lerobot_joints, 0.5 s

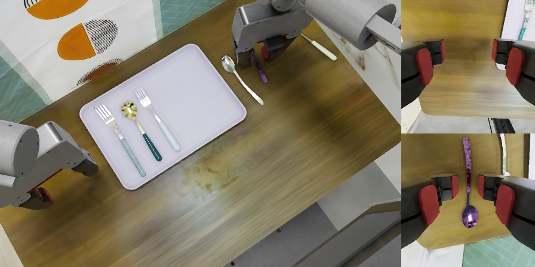R joints 16 112 66 41 -149 -65 19, 529 -270 15, 7 -1 -100, 30 96 1, 52. L joints -47 82 -142 75 38 81 -49, 493 318 108, 0 0 -100, 0 -100 0, 106. Camera 222 128 1032, 20 -14 -97, -56 -83 0
{"right_j1.pos": 16.4, "right_j2.pos": 112.4, "right_j3.pos": 65.6, "right_j4.pos": 41.4, "right_j5.pos": -148.9, "right_j6.pos": -65.4, "right_j7.pos": 19.2, "right_grip.pos": 49, "left_j1.pos": -46.7, "left_j2.pos": 81.5, "left_j3.pos": -141.7, "left_j4.pos": 75.4, "left_j5.pos": 37.9, "left_j6.pos": 81.5, "left_j7.pos": -49.0, "left_grip.pos": 100}

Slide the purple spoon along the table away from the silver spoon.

{"right_j1.pos": 16.4, "right_j2.pos": 112.4, "right_j3.pos": 65.7, "right_j4.pos": 41.3, "right_j5.pos": -148.8, "right_j6.pos": -65.4, "right_j7.pos": 19.2, "right_grip.pos": 47, "left_j1.pos": -46.7, "left_j2.pos": 81.5, "left_j3.pos": -141.7, "left_j4.pos": 75.4, "left_j5.pos": 37.9, "left_j6.pos": 81.5, "left_j7.pos": -49.0, "left_grip.pos": 100}
